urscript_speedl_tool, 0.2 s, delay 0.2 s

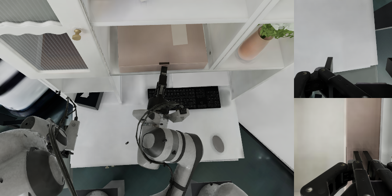R 81 734 302, 18 0 98, 0 100 0, 11. L -348 1125 52, 23 96 -17, -9 -16 -98, 89. Camera 1290, 2 97 26, 100 -2 0

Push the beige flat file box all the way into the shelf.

speedl(in_tool([0.001, 0.002, 0.000, 0.00, 0.00, 0.00]), a=5) # right
rq_move(225) # right
speedl(in_tool([0.000, 0.000, 0.000, 0.00, 0.00, 0.00]), a=5) # left
rq_move(0) # left
